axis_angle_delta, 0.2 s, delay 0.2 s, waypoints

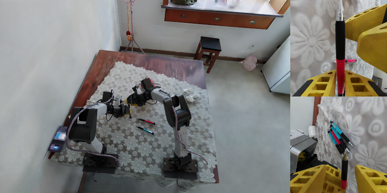R 354 97 93, -7 79 -60, 27 -57 -78, 41. L 297 99 71, 26 -74 -62, 2 -63 77, 9. Camera -190 -15 968, 57 1 -82, 6 -100 3

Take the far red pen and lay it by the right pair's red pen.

right position: -0.1 0.9 -1.4; rotation: -0.56 0.13 -0.82 0.7; gripper: 4.1
left rotation: 0.51 -0.38 -0.77 0.8; gripper: 0.0
